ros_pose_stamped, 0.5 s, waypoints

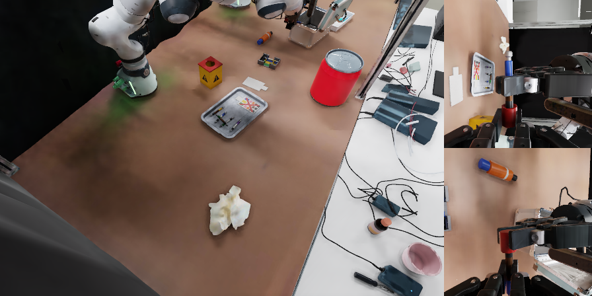R 543 58 244, -1 70 -72, -1 72 70, 9. L 500 65 244, 3 -99 -10, -1 -10 99, 19. Camera 841 -1129 868, -29 48 -83, 86 52 0
right_pose: {position: {x: 0.5426, y: 0.0578, z: 0.2438}, orientation: {x: 0.009, y: -0.926, z: -0.376, w: 0.002}}
right_gripper: {position: 0.0091}
left_pose: {position: {x: 0.5001, y: 0.0648, z: 0.2439}, orientation: {x: 0.741, y: 0.006, z: 0.015, w: 0.671}}
left_gripper: {position: 0.0193}

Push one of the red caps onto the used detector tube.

right_pose: {position: {x: 0.5411, y: 0.0579, z: 0.2436}, orientation: {x: 0.010, y: -0.927, z: -0.375, w: 0.002}}
right_gripper: {position: 0.0000}
left_pose: {position: {x: 0.5089, y: 0.0657, z: 0.2441}, orientation: {x: 0.743, y: 0.007, z: 0.016, w: 0.669}}
left_gripper: {position: 0.0000}
